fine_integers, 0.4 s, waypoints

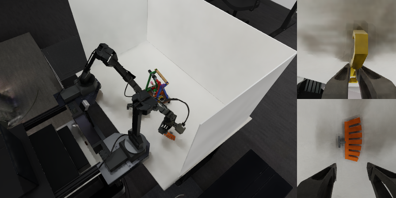R 238 -289 56, 3 1 -100, -96 -29 -3, 49. L 154 -91 22, -31 -35 -89, 75 -66 0, 7. Camera -222 -696 1231, 36 46 -81, 79 -61 0
23800,-28918,5550,-25040,18529,-226,4873,15443,-9072,2210,26211,11811,-6485,705

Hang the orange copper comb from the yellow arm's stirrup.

23796,-28920,5548,-25045,18521,-250,5024,15539,-9115,6111,26204,11817,-6495,0
